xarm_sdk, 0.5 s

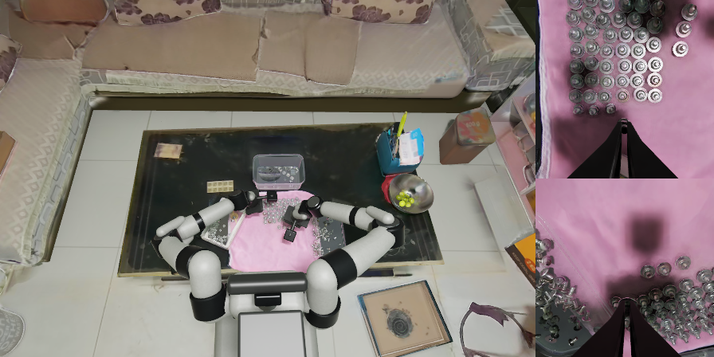R 344 -143 73, 1 -1 -100, 42 91 -1, 4. L 423 10 72, 4 -34 -94, -100 -6 -2, 5. Camera -140 14 1345, 49 -3 -87, -5 -100 1
right.set_servo_cartesian([344.4, -142.9, 72.7, -179.6, 0.6, 155.1])
right.set_gripper_position(41)
left.set_servo_cartesian([423.0, 9.5, 71.9, -178.8, -19.9, -87.2])
left.set_gripper_position(43)

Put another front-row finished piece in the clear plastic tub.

right.set_servo_cartesian([341.5, -143.6, 73.9, -179.7, 0.1, 155.0])
right.set_gripper_position(0)
left.set_servo_cartesian([420.7, 9.6, 72.7, -179.6, -20.0, -86.6])
left.set_gripper_position(0)
